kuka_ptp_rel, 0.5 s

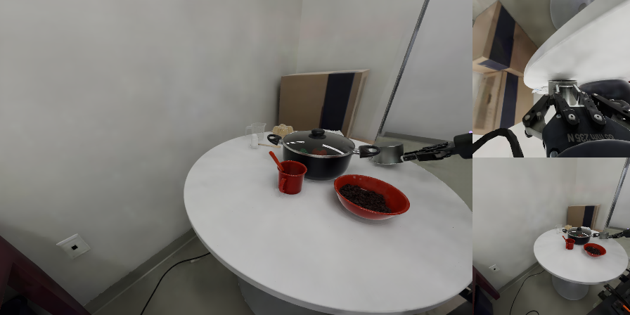R joints -44 38 -9 -116 98 129 -145, 485 -404 53, 79 17 -58, -18 98 4, 36. Camera 245 356 370, 82 -32 -47, -40 -92 -7

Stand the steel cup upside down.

PTP_REL {A1 -0.01, A2 1.46, A3 -0.12, A4 0.63, A5 0.36, A6 0.22, A7 -0.82}
GRIP(0.0)
